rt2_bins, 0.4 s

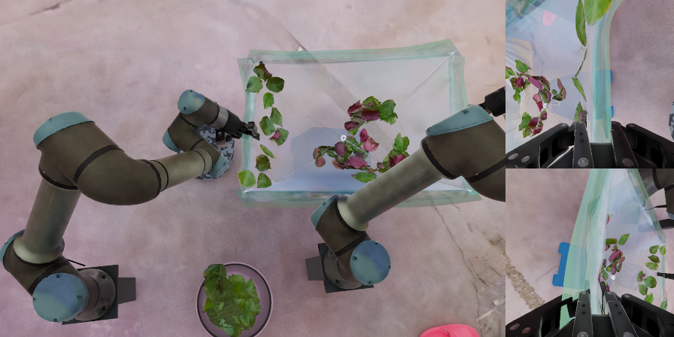R 419 -815 555, -9 58 -81, -3 81 59, 16. L 479 -151 414, -12 -68 -73, 15 71 -69, 26. Camera 1 -8 1581, 29 -10 -95, -11 -99 8

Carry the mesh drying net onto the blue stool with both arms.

0 127 127 125 128 128 128 255 128 126 125 128 128 128 255
